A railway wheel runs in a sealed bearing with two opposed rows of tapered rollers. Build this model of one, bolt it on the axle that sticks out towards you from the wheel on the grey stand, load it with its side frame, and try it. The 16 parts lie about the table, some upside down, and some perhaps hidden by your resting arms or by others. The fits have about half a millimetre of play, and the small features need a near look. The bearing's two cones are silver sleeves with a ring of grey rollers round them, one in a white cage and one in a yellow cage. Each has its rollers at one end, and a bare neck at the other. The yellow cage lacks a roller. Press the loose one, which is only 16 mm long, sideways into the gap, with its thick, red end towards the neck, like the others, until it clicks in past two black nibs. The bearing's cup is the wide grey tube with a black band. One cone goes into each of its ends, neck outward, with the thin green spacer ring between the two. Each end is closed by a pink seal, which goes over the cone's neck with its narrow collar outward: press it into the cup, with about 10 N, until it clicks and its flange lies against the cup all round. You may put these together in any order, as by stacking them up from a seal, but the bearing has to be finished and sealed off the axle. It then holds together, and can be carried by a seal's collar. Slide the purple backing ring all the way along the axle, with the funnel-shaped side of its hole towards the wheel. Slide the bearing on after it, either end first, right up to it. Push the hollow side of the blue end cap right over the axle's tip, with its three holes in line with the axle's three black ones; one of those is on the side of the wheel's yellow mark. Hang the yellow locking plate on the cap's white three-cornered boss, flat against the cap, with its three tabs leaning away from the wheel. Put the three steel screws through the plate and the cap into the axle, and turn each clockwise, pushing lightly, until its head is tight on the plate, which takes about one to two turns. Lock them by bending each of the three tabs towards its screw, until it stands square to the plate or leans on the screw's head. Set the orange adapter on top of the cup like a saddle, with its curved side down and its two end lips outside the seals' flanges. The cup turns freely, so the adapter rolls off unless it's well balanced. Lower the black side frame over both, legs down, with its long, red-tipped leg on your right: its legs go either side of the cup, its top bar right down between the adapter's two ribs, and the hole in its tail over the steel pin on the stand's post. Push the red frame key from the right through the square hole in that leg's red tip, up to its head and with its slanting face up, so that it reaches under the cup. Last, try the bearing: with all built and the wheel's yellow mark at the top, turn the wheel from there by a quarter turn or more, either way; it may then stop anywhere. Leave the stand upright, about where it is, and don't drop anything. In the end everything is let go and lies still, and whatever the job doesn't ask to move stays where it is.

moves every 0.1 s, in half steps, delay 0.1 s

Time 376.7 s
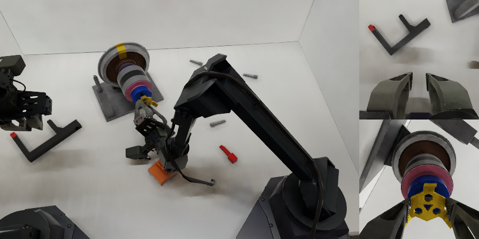C556 R473653368454499589455414476044 L414631331497599515401499485021

R523480493
R521480495497500504490
R519480497
R519482497
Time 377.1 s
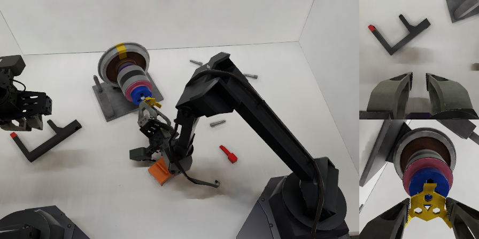C556 R476652366454500589455414476044 L414631331497599515401499485021

R521482497
R516484500
R514486502
R510488502
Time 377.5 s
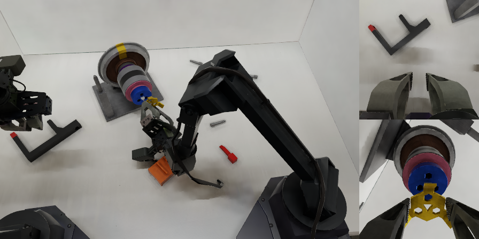C556 R477651365454500589455414477044 L414631331497599515401499485021

R508486503
R509488505
R510490503
R506492503
R504496503
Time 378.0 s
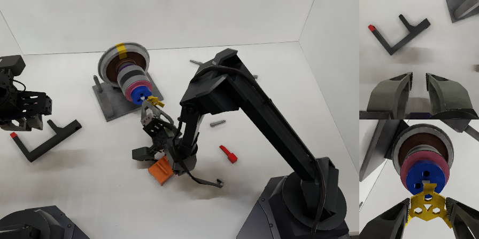C556 R478649365454500589456413477044 L414631331497599515401499485021

R504498503
hold
hold
hold
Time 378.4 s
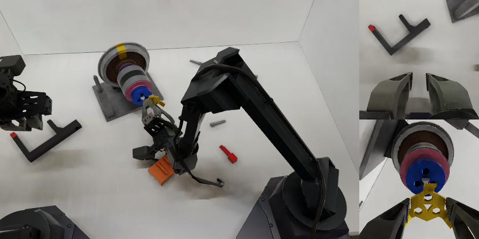C556 R478649366454499589456413477044 L414631331497599515401499485021

hold
R492504501
R484510500
R475516502
R475520504
R475522502
R478522499
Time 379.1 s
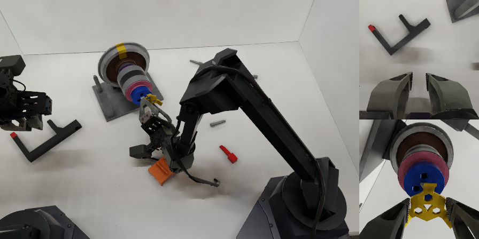C556 R476649367455499589458412477044 L414631331497599515401499485021

R480520501
R481518505
R485514504
R489514504
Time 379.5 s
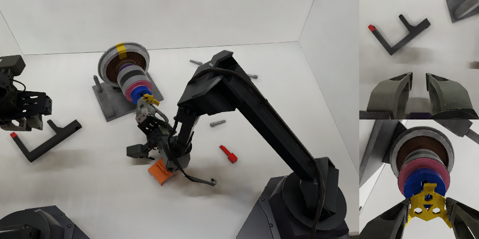C556 R474650368454499589458412477044 L414631331497599515401499485021

R491514505
R493514505
R495514503
R494514501
